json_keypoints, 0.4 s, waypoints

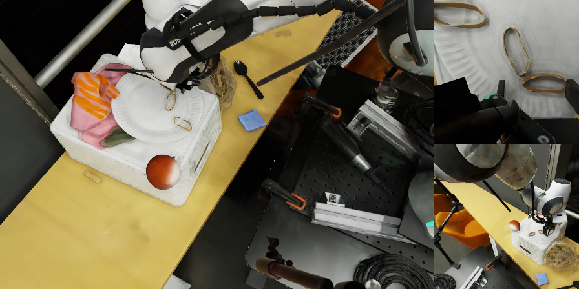R 675 22 196, 7 4 -100, 100 -2 7, 70. Camera 333 414 945, 19 -36 -91, -88 -47 0
{"arm": {"points": [665.8, 17.5, 315.8, 629.9, 23.1, 193.0, 719.4, 21.3, 199.5]}}

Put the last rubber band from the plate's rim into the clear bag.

{"arm": {"points": [675.9, 15.5, 304.4, 652.6, 24.6, 182.1, 721.3, 23.7, 188.4]}}
